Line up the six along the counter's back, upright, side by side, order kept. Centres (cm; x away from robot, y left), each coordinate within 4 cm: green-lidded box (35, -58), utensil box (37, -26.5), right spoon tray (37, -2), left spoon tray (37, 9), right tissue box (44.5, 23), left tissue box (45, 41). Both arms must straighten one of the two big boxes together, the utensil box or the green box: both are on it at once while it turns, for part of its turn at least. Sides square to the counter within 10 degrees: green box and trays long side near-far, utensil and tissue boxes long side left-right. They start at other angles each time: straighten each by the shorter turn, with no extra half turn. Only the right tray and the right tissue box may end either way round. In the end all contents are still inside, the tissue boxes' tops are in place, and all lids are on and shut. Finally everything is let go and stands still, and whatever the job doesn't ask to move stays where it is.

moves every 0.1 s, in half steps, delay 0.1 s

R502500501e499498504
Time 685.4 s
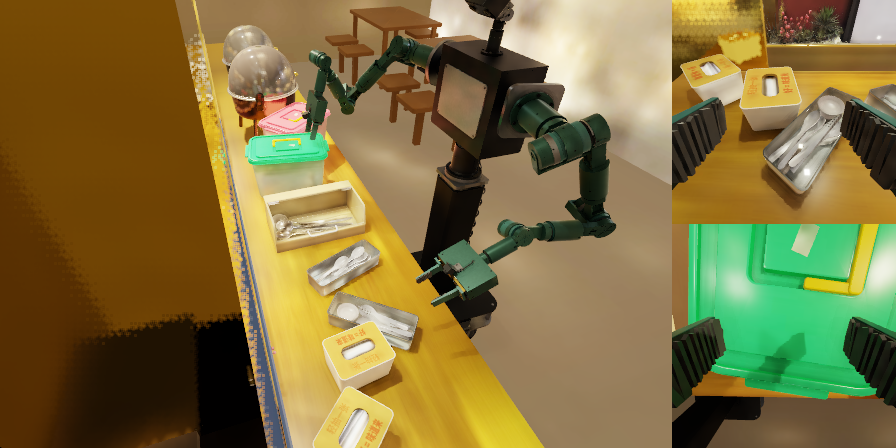C539 R470688633477597488470505595080e511670674 L561702423413540471469501595080e694677466

R509498499e496494513
R519498500499502497500e494488525
R531498502500504494500e492482537
R541500505501504492500e490476545
R552504508501504490500e492472552
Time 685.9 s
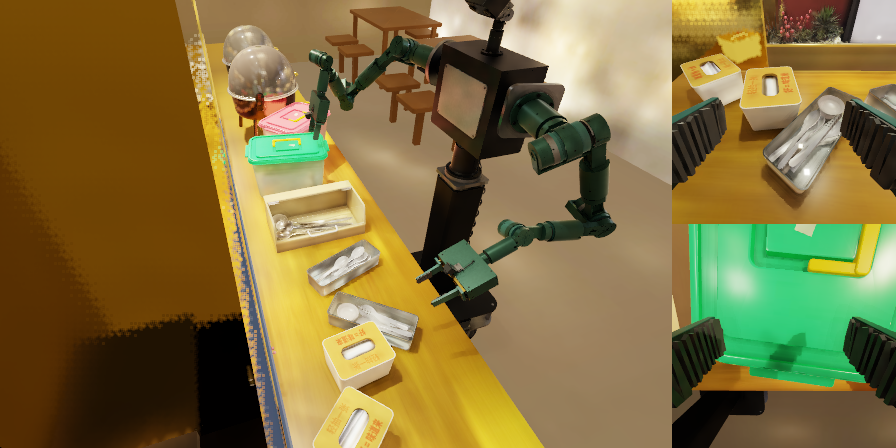C539 R474688633480597488473506596080e510667680 L561702423413540471469501595080e694677466

R561508518504506487500e492468556
R566508524506506483500e493466554
R570508529506508481500e494466551
R567506532508508482500e494466544
R561504532510508482500e495468536
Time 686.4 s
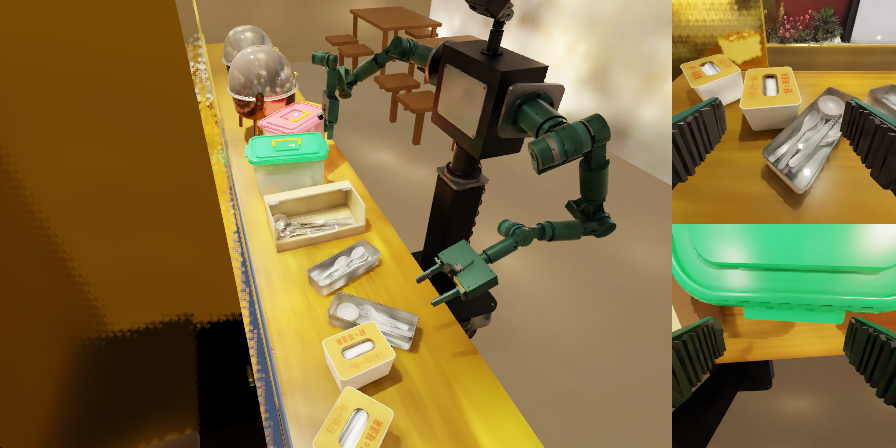C539 R491690639494600493481506598080e509659694 L560702423413540471469501595080e694677466

R546500527509506486500e496476526
R526500517504502493500e499486515
R510500508e500496506
hold
hold
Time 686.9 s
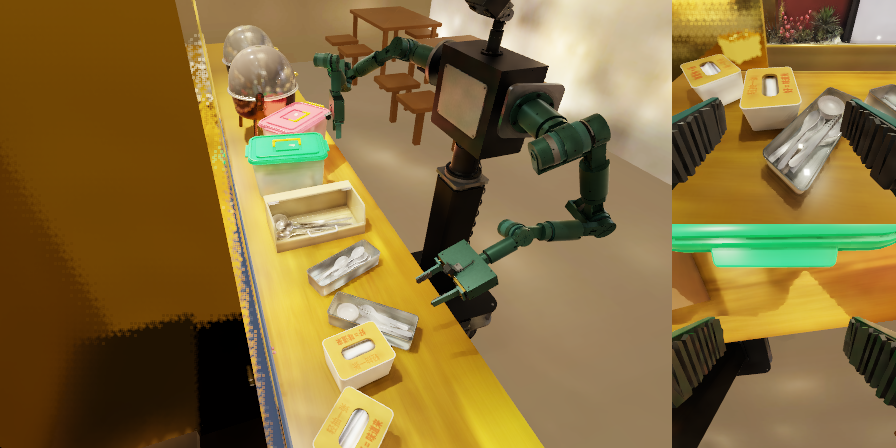C539 R500691643502600497484503599080e508655700 L560702423413540471469501595080e694677466

hold
hold
R496510499500502500489
R492522498500502500489
R492528498500500500495
R494526500
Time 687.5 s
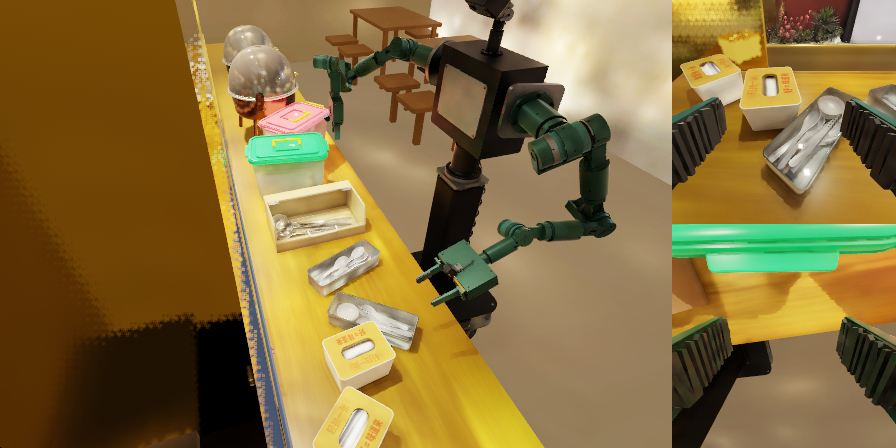C539 R498693643502600497485503599070e509656701 L560702423413540471469501595080e694677466

R496524501
R494524500
R492526499
R494526498503502499500
R494526498
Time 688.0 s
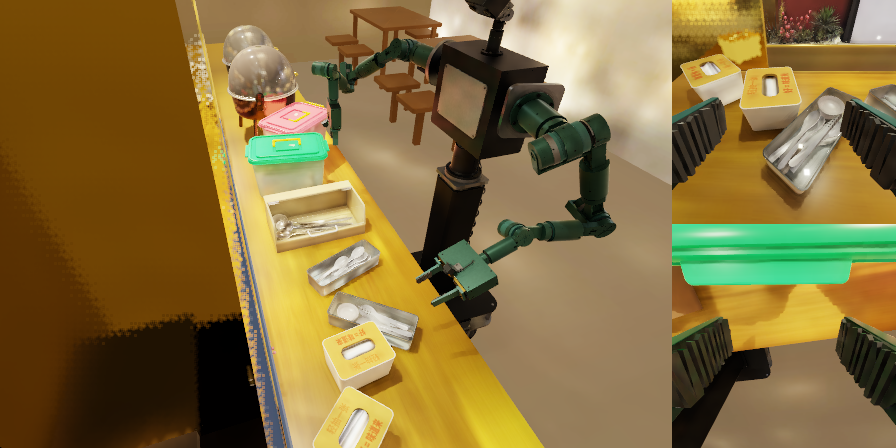C539 R496700643502600498486502599070e512658702 L560702423413540471469501595080e694677466

R496520499e503494511
R496520501e502492513
R492524499
R492522499
R488512498
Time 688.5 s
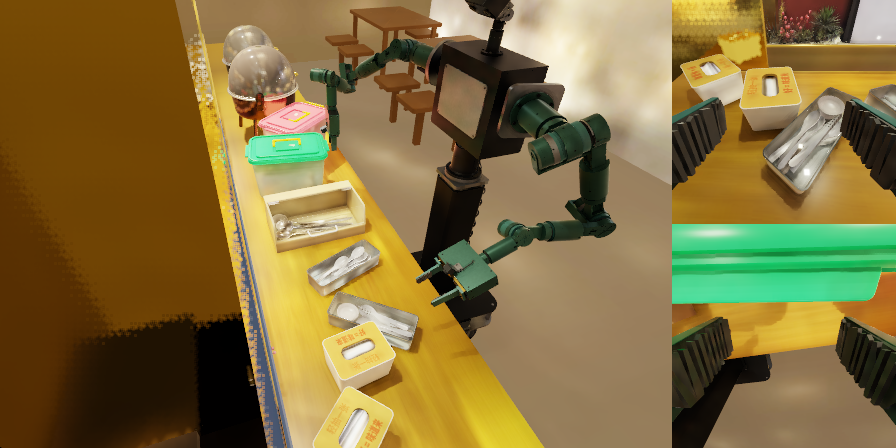C539 R495706643502600498486502599070e513658703 L560702423413540471469501595080e694677466

R482506496
R482504496
R486500498
R488500498
R486500498
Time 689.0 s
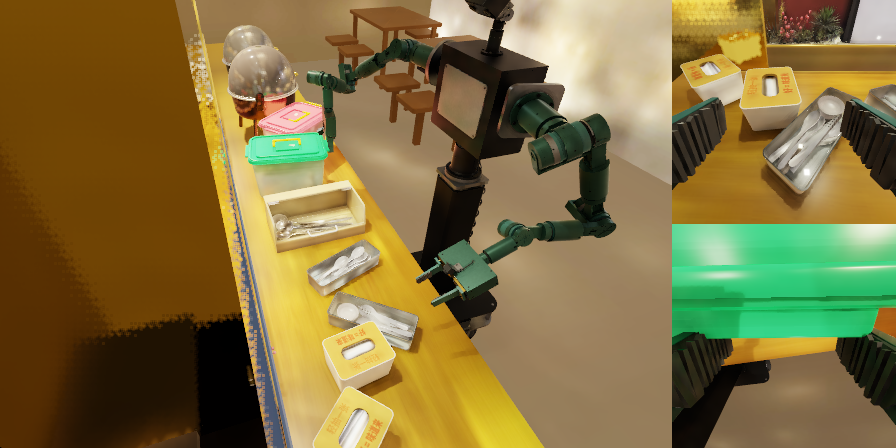C539 R491708643503600499486501599070e513658703 L560702423413540471469501595080e694677466

R485500499
R484500499
R484498499
R484498499e492488504
R479500500499498502500e491486503
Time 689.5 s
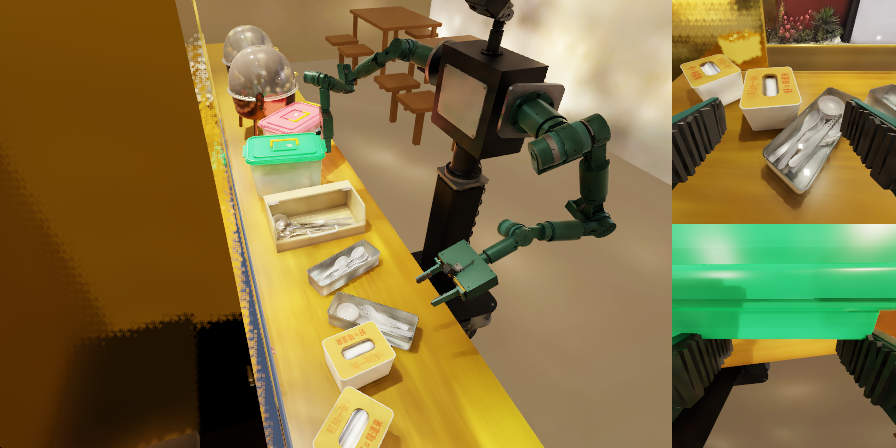C539 R488708642504600499485502599070e512658701 L560702423413540471469501595080e694677466

R475500498
R472500497
R470498496
R476498496
R478500497
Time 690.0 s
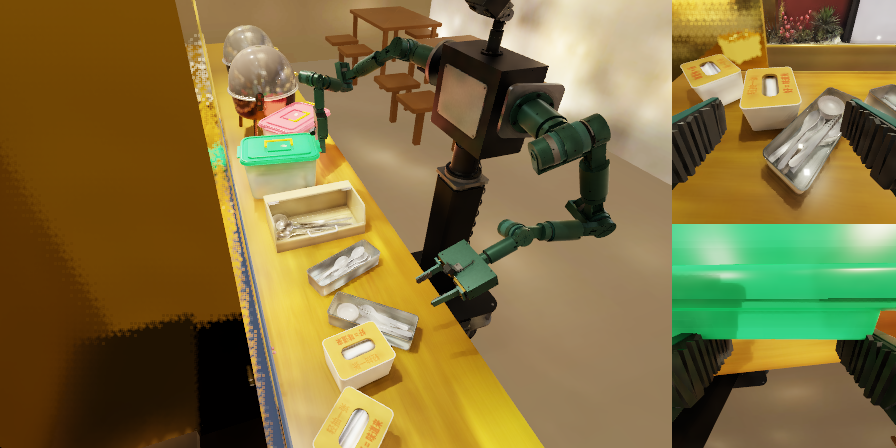C539 R482708642503600499483501599070e509656700 L560702423413540471469501595080e694677466

R474500496499500502500
R478500497
R480498498
R478498497
R496498499
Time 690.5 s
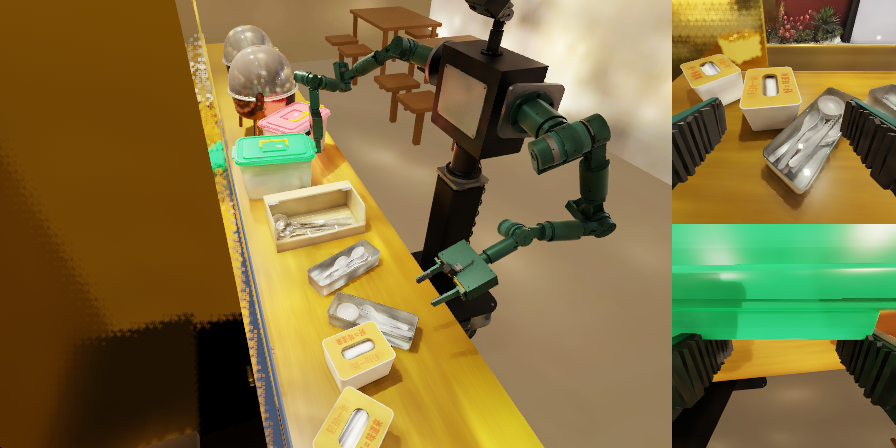C539 R476708642503600499483502599070e508655699 L560702423413540471469501595080e694677466

R518498502
R528496505
R520498504
R510488503
R508476501
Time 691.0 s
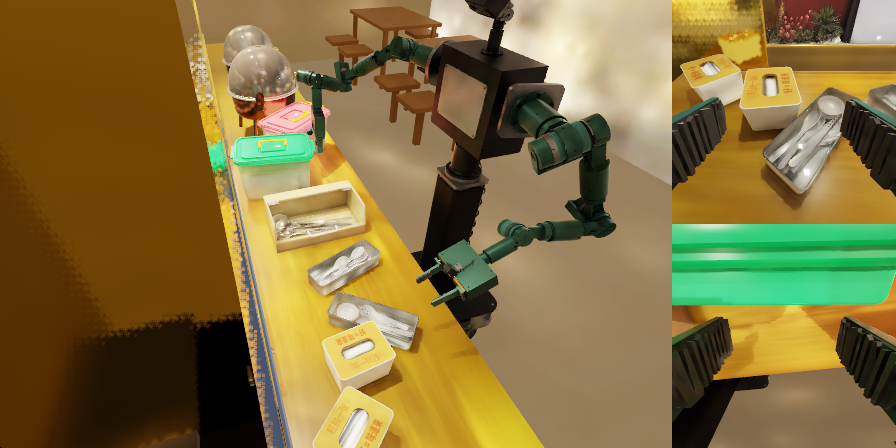C539 R479707641502600498484503599069e509655700 L560702423413540471469501595080e694677466

R508474501
R508474502
R508472502
R506476500
R506476500
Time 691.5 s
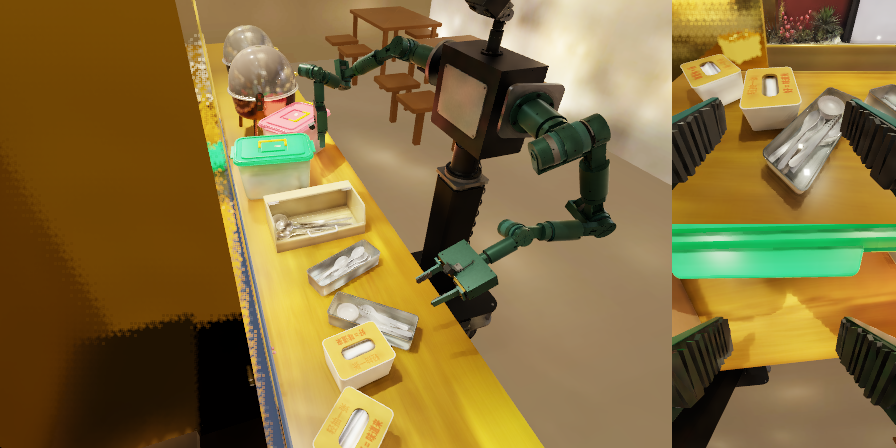C539 R482701642502600498484502599069e507653700 L560702423413540471469501595080e694677466

R506474502
R506474502
R506472500
R506472500
R506472500
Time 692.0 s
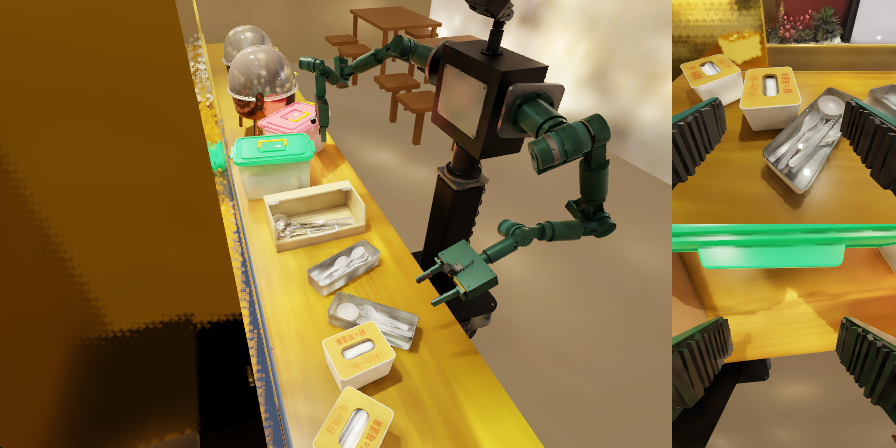C539 R484694642502600498484502599069e505650699 L560702423413540471469501595080e694677466

R504476501
R502488501
hold
hold
hold
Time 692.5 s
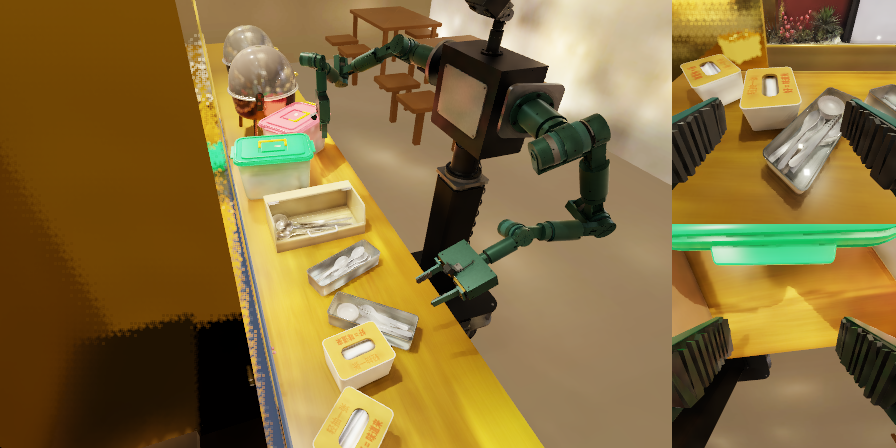C539 R484690642502600498484502599069e504649699 L560702423413540471469501595080e694677466

R492500498499502502500e500500500
R471498493495512503500e498498499
R444494486492526506500e494494494
R419490484489538507500e489490488
R396486485487548508500e486488485
R376484493485558508500e483484482
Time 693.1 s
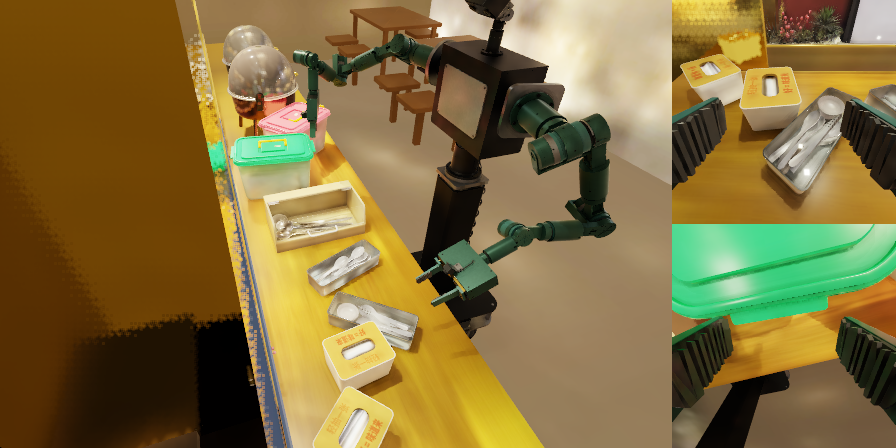C539 R470689640496600492507508599069e502647697 L560702423413540471469501595080e694677466

R366484505485562508500e483482482
R357484519486566510500e481480481
R360490535487566508500e483480482
R369494548487566506500e483478480
R378500559489564507500e483478480
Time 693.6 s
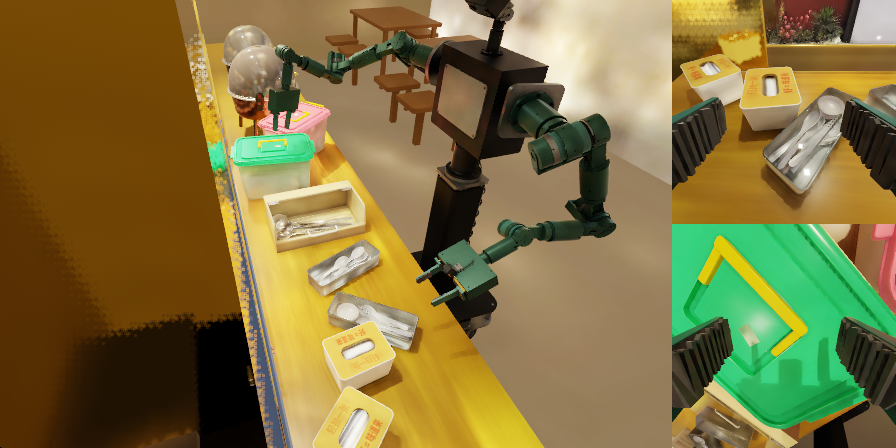C539 R433686645481597486561523576069e498642693 L560702423413540471469501595080e694677466

R392504566492560506500e483476482
R410508570495556503500e485476482
R428510565495548503500e487478483
R445512560497540503500e489482488
R462514551497532501500e491484489
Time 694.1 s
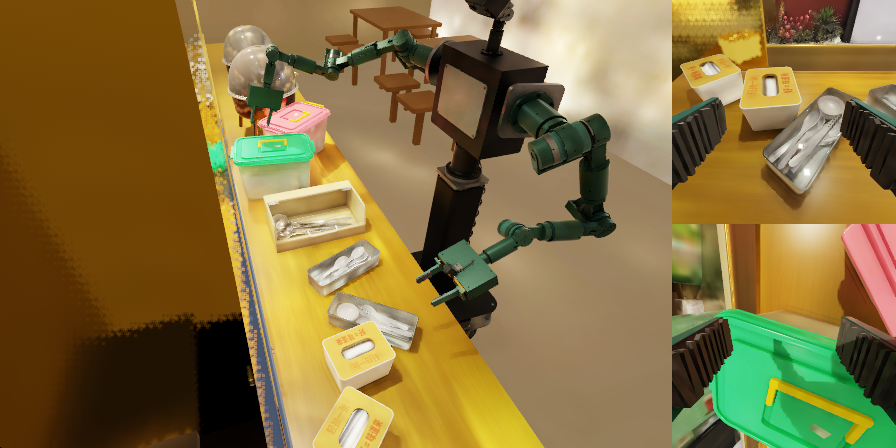C539 R409688663471595493589530534069e494636688 L560702423413540471469501595080e694677466

R476510536498522499500e492488491
R487506521500514500500e496490494
R494502504e499496497
R500502500
hold
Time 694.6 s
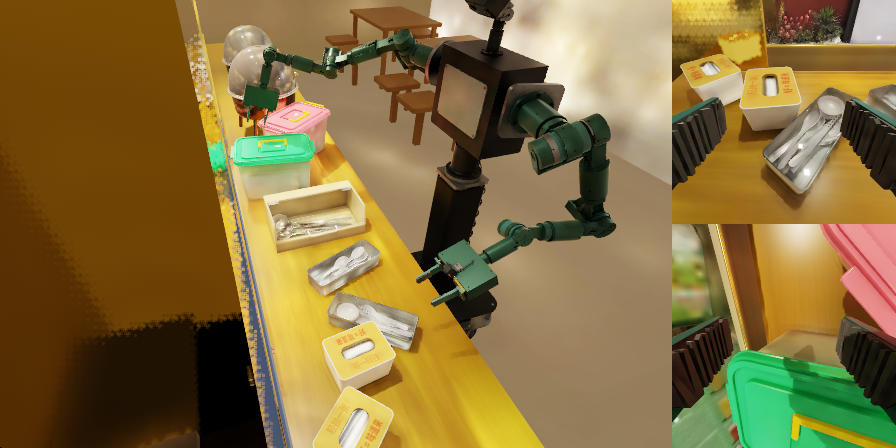C539 R404690670470595497593530519069e493634687 L560702423413540471469501595080e694677466

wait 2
R501510496
R502522494
R502528492
R502528492
R502524492
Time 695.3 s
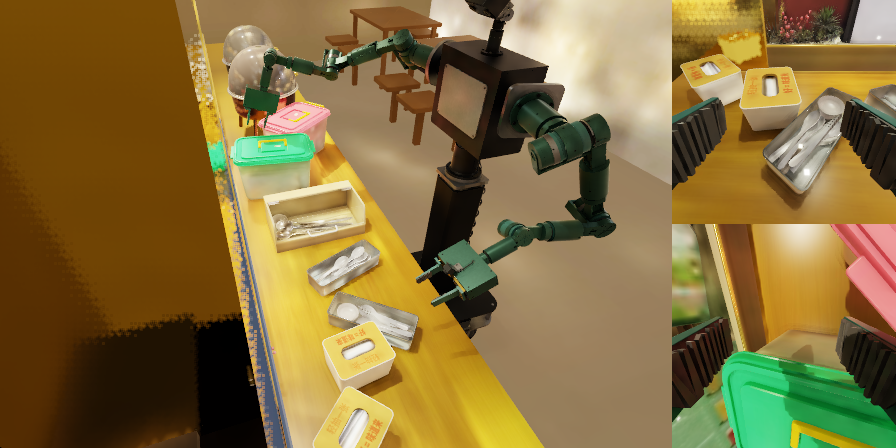C539 R404693669469595497593531519069e493636686 L560702423413540471469501595080e694677466

R502522492
R502526492
R502528492
R504528493501498498500
R504520495
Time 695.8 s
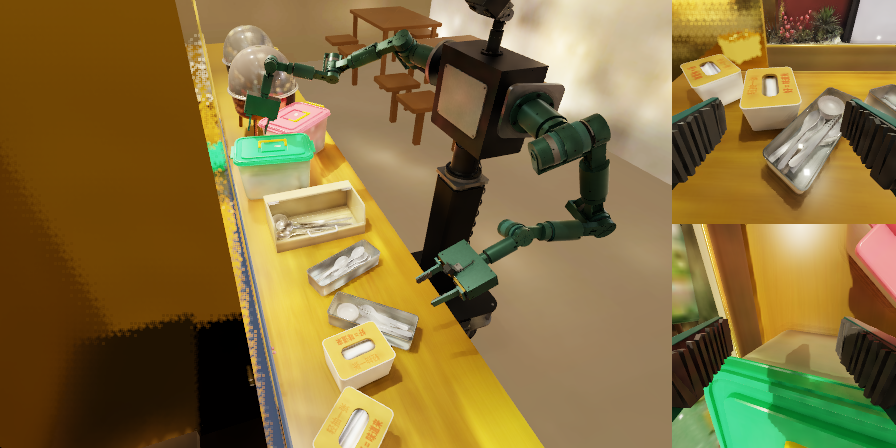C539 R404700667469595497593531520069e494639685 L560702423413540471469501595080e694677466

R502520494
R502524494
R502524494
R501518492
R502516488
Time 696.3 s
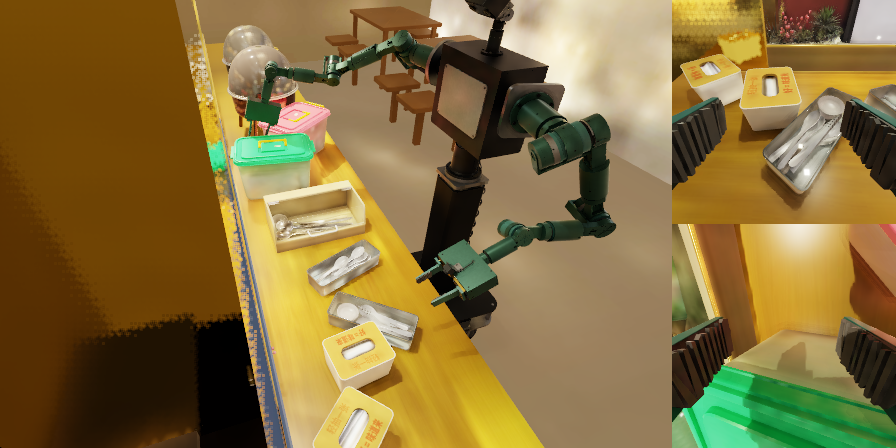C539 R405705665470595497593530520069e495642684 L560702423413540471469501595080e694677466

R504510487
R504504487
R502502486
R502502488
R499500489500498500500
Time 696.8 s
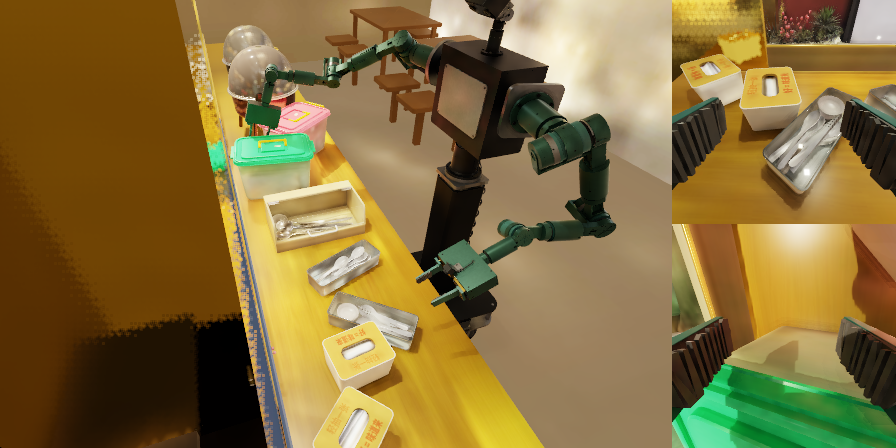C539 R405708662470595497593530519069e495643682 L560702423413540471469501595080e694677466

R497500489500496500500
R499500485500494500500
R499500485500492500500
R497500482500492500500
R495500482500492500500
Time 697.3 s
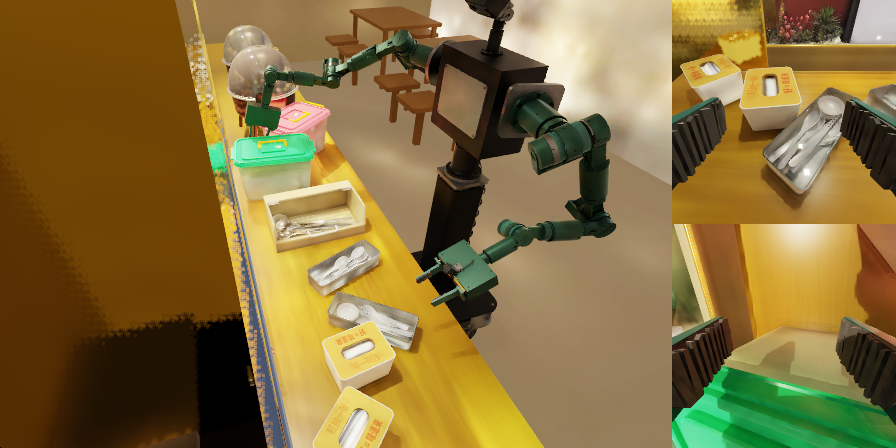C539 R405708660470595497593530523069e495643680 L560702423413540471469501595080e694677466

R495500477502492501500
R496500473502490501500
R496500473499490502500
R497500478499492502500
R496496499
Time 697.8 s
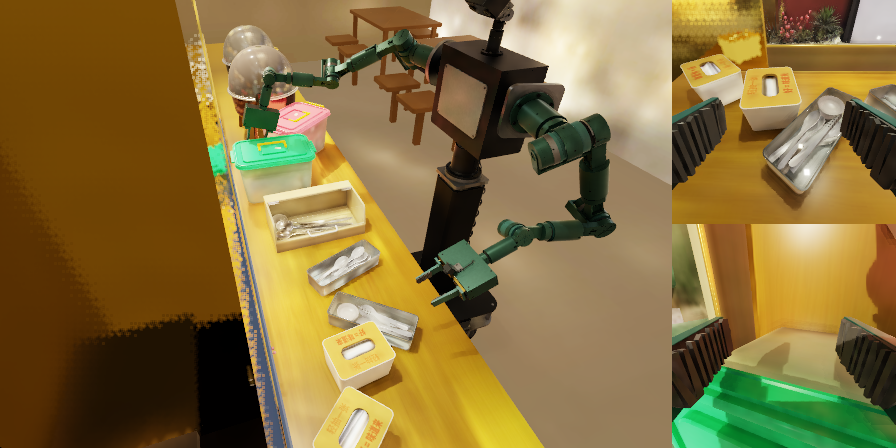C539 R403708654469595496590531530069e494642677 L560702423413540471469501595080e694677466

R494492517
R493492521
R496484513
R498474508
R498472508
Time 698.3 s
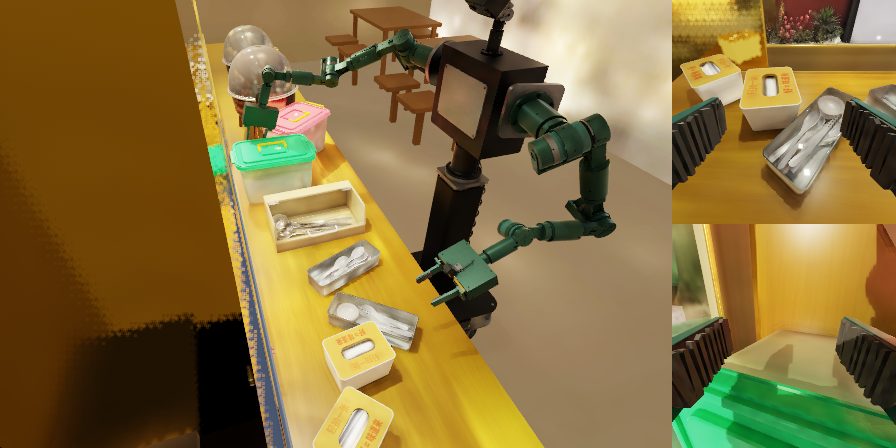C539 R403706656470595495590530532069e493640677 L560702423413540471469501595080e694677466

R498472506
R498472506
R499482504
R499480504
R498474506
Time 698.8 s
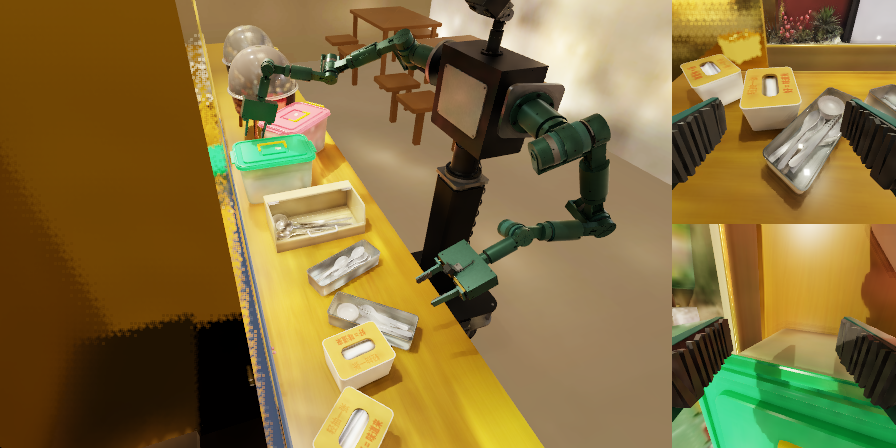C539 R402700657470595494590530532069e492637678 L560702423413540471469501595080e694677466

R496472505
R496472505
R498472506
R498472506
R499482502
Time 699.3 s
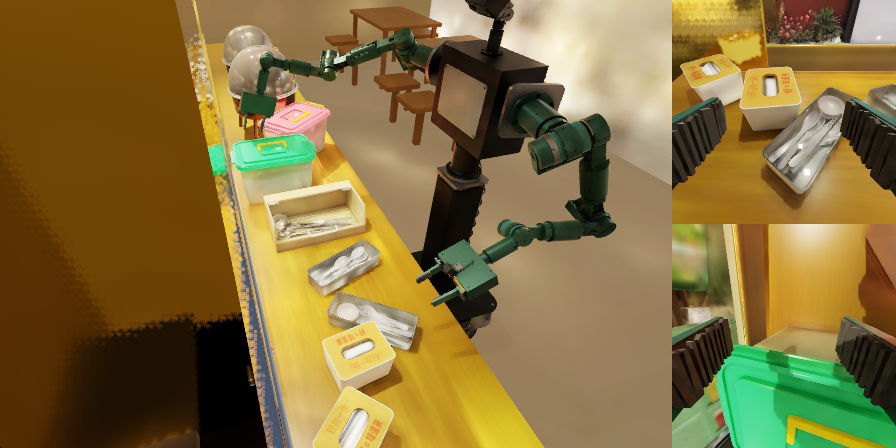C539 R402692658470595494590531532069e491634679 L560702423413540471469501595080e694677466

R499482502
R501476503
R499472502
R499472502
R499472502
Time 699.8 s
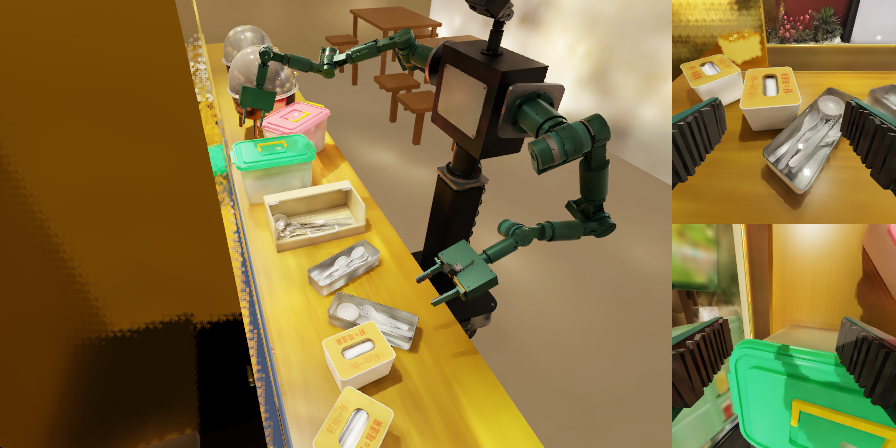C539 R402686658470595494590531532069e490631679 L560702423413540471469501595080e694677466

R499472502
R499482502
R499494502
hold
hold
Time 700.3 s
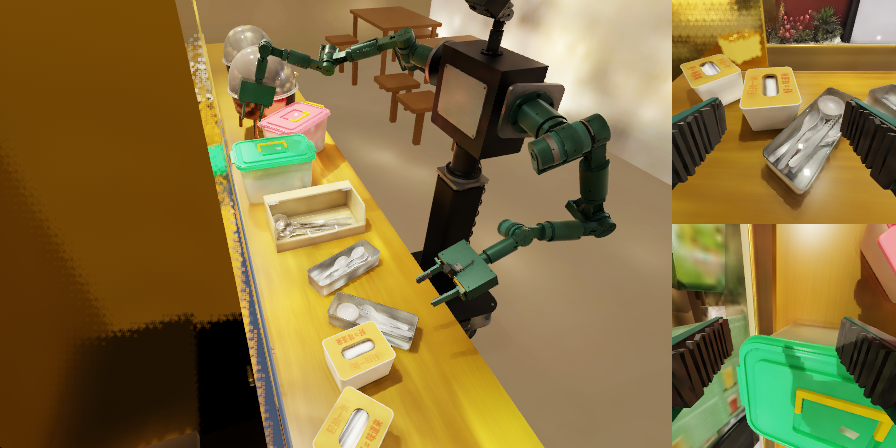C539 R401681659470595494590531532069e489629678 L560702423413540471469501595080e694677466

hold
R507506479501500498500e498500487
R526518426502498492500e497510459
R553530364506498489500e497520425
R581532310510496489500e502528396
R604526284513494492500e509526377
R620512280512496495500e519524370
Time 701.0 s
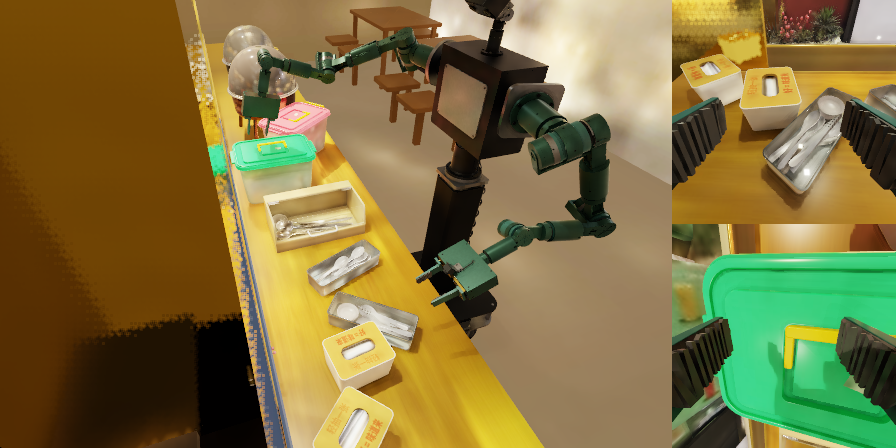C539 R415687628477597500592522533069e490633663 L560702423413540471469501595080e694677466

R625498297512496502500e528518375
R618488332508496507500e531512392
R599484370506496508500e529508417
R564488420502498507500e521502448
R524496470e509502480
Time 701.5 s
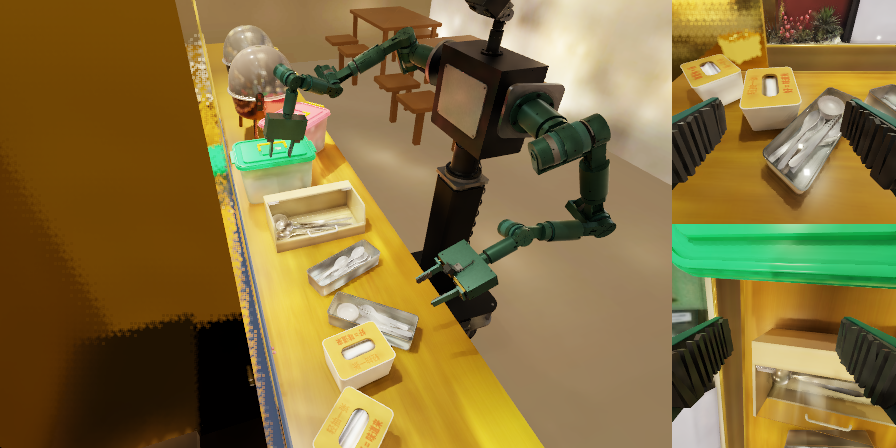C539 R444686583474596507590522537069e496636635 L560702423413540471469501595080e694677466

R504498495
hold
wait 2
L493508508503502499500e494506500
L472532535506508494500e473520498
L443558572510516489500e446536497
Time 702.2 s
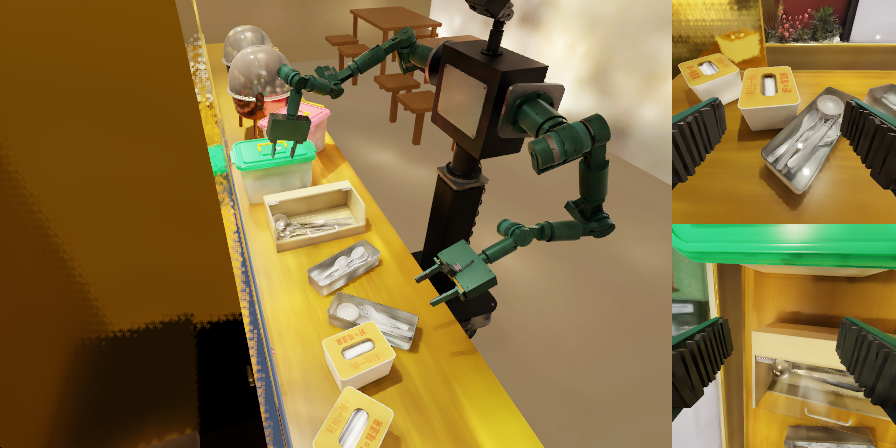C539 R445685581472596506590523538069e497637633 L559703424413541473470500595080e691679466

L415578613514526483500e419550497
L400582653513538481500e397556494
L389576693511552478500e374554493
L396562716507564477500e355548493
L409542733500576479500e340536494
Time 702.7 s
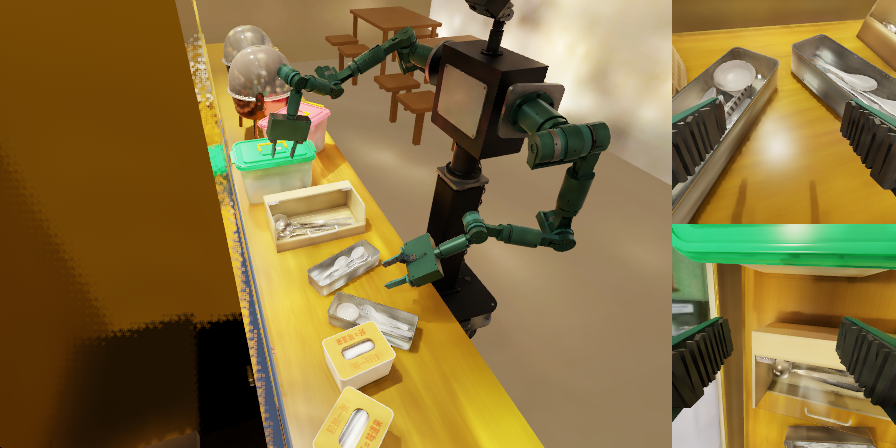C539 R445685581472596506590523538069e497637633 L536724464419559508505493600080e666690465

L436522729494582481500e336522495
L462506708486586485500e336504495
L489496675483586488500e346490496
L504490636480580491500e356478497
L513486595479570493500e379470496
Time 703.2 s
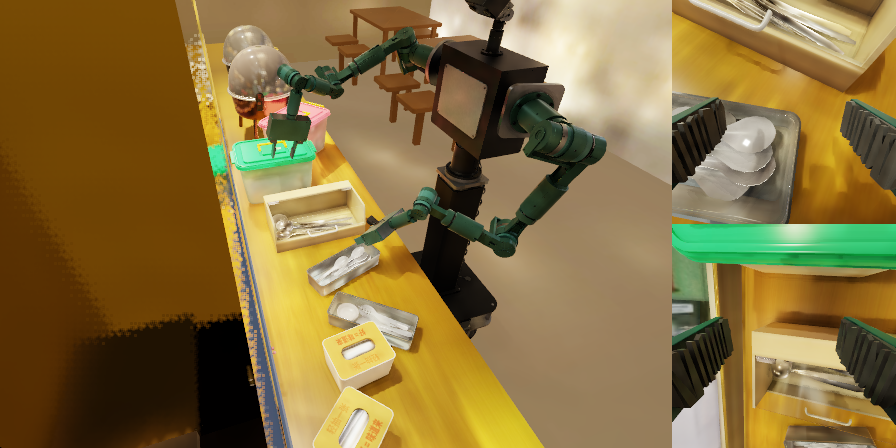C539 R445685581472596506590523538069e497637633 L526730518456574551573497568080e625694463

L516486560480558496500e400468497
L515488532486542498500e429474498
L510492516492524498500e458482499
L500496506496508499500e483492501
hold
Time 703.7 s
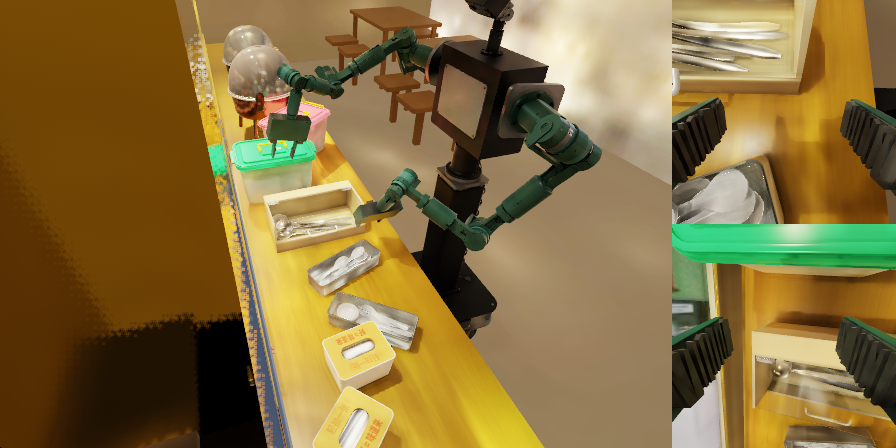C539 R445685581472596506590523538069e497637633 L529727531480581555594500533080e604688463

hold
hold
hold
R500512500500498500460 L500506500500500500460
R500524500500500500460 L499512502500500500460
R500528500500500500460 L499514504500500500460
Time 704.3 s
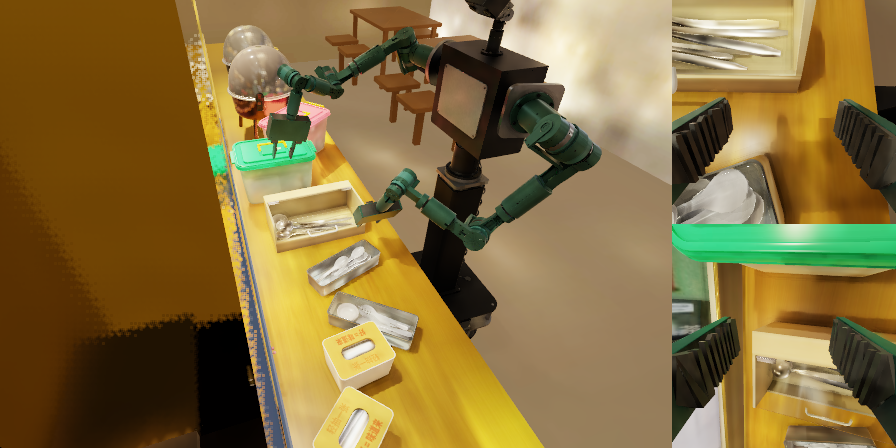C539 R445686581472596506590523538054e497637633 L529728531481582554594500533066e604687463

R500530500500500500460 L498516506500500500460
R502530501501500498462 L498516506500500500460e496498486
R502518501501500498474 L499508502500500500463e494498481
R500518500500500500485 L498510499500500500474
R500524500 L499514504500500500485
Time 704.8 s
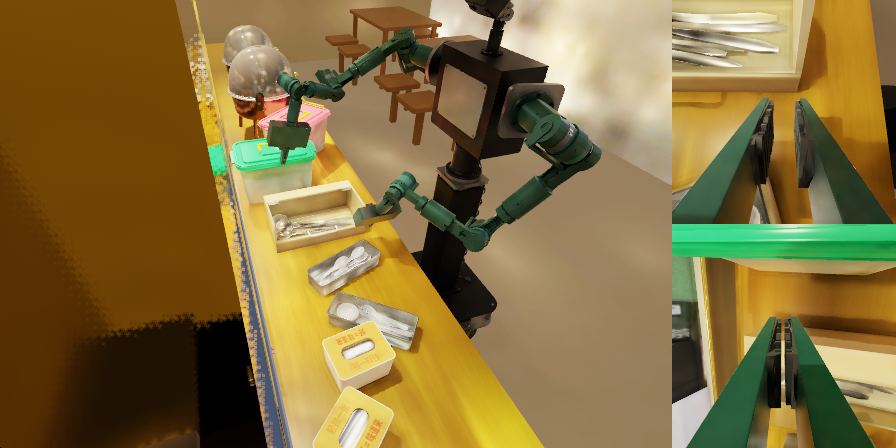C539 R445693581473596507590523538001e498640634 L529731532481582554594500533009e604687462

R499528502 L499514504
R500528500 L499514504
R502528501 L499514504
R502518501 L499510502e495498488
R500518500 L499510504e494496485
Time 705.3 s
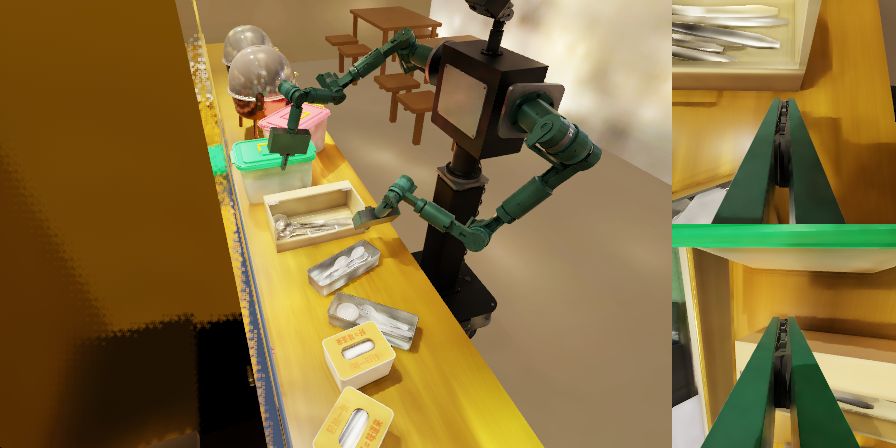C539 R445699582473596507590523538000e499644635 L529735533481582554594500533000e604687462

R500524500 L499514504
R500528500 L499514504
R500528500 L499514504
R502528501 L499514504
R502518501 L499508502
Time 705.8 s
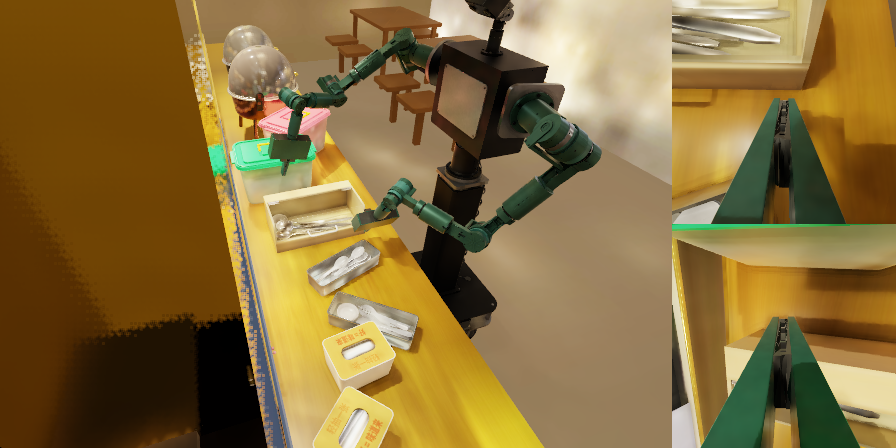C539 R444706582473596507590523538000e500646635 L528738534481582554594500533000e603687460

R500518500 L499508504
R500526500 L499512504
R500528500 L499514504e494496492
R502528501498500499500 L499514504e493496489
R502528501 L497514501
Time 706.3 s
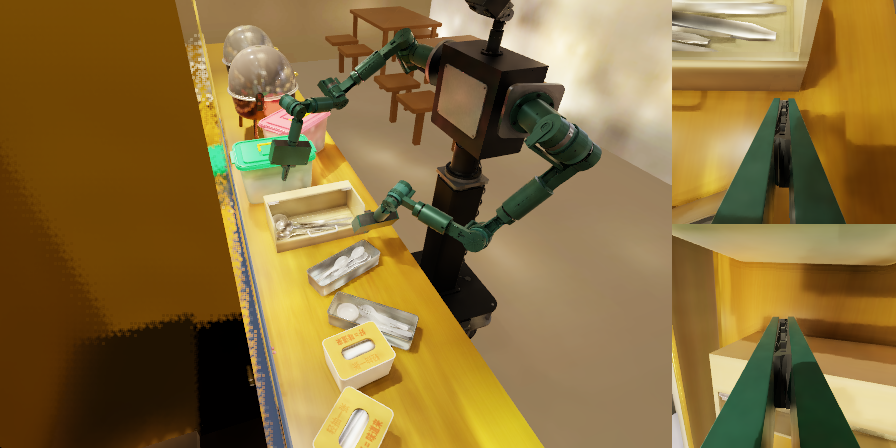C539 R445712582473596507590523538000e502649635 L528742535481582555595500532000e603687461

R499520502 L499508502
R500518500 L499508504
R500524500 L499510504
R502528501 L499510504503500499500
R500528500 L499510504
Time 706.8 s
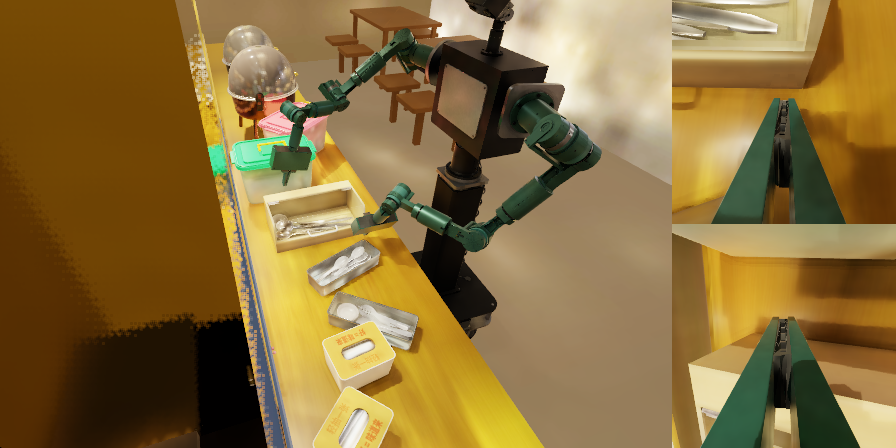C539 R445719582473596506590523537000e503651636 L528744536481582554594500533000e603687460

R500530500 L499512504
R500518500 L499506504
R502518501 L499506504
R501524498 L499510504e492496493
R503528499 L498512506e490494492
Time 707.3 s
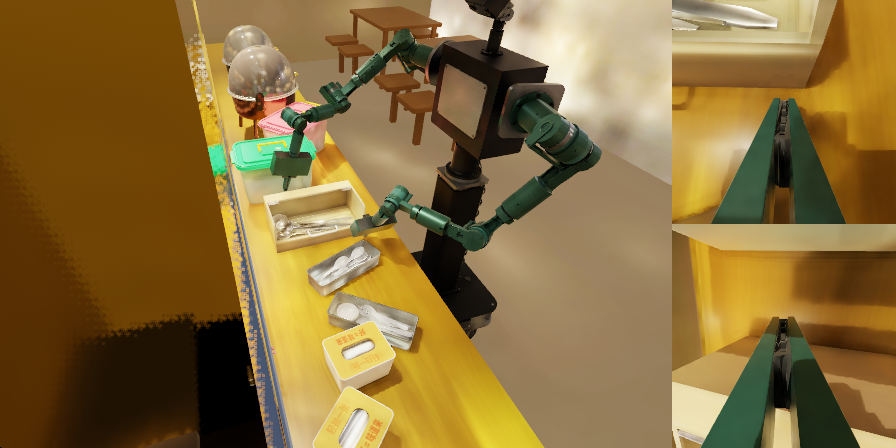C539 R445725582473596506590523537000e504653635 L527747537481581555594499533000e602687461

R500520500 L499508504
R501522498 L498506508
R502524494 L496506511
R506516489 L496502513
R504504487 L496500511
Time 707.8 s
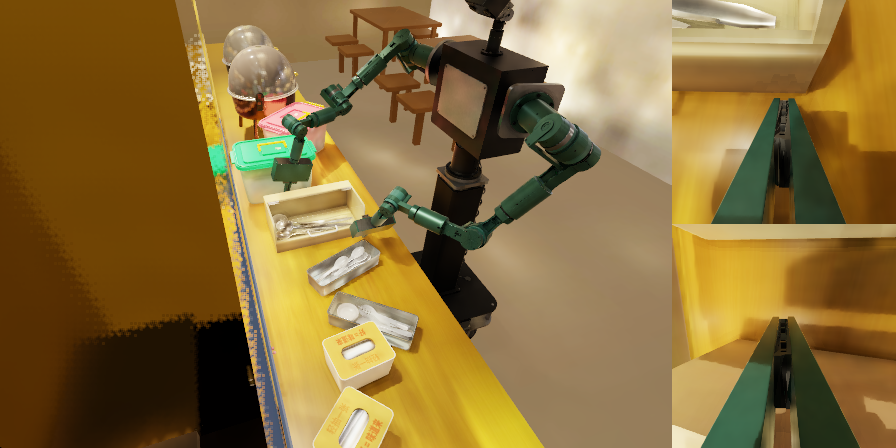C539 R445731581473596506590523537000e506654634 L527749539481581555594499533000e601686461

R505500485 L494498511
R505498485 L494498513
R501496485497496501500 L500496513500498500500
R498494487496492501500 L505496512501494498500e497498495
R497496484496490499500 L506496513501490498500e499500496
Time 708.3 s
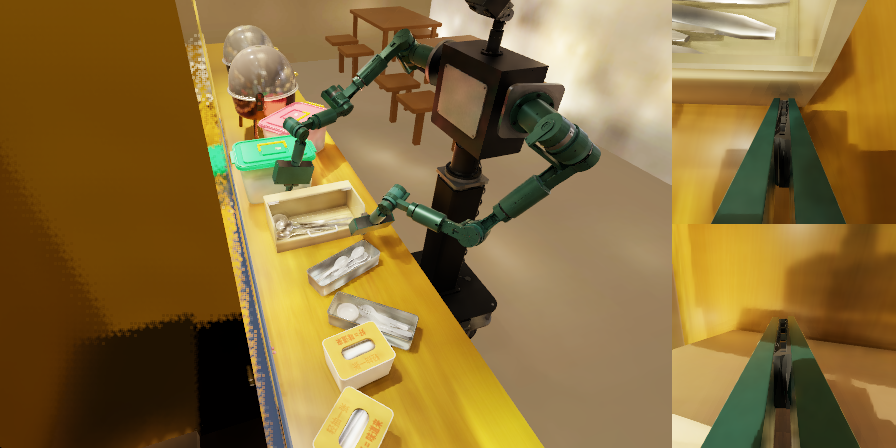C539 R446732578473596505589523539000e507654631 L526749541481582554594499534000e600685464

R495496482496490499500 L506496513501490498500
R495496482496488501500 L506494519501488496500
R495492475496486501500 L508492521501486496500
R494492473494484500500 L509492524501486496500
R495494471494484500500 L507494523503486497500
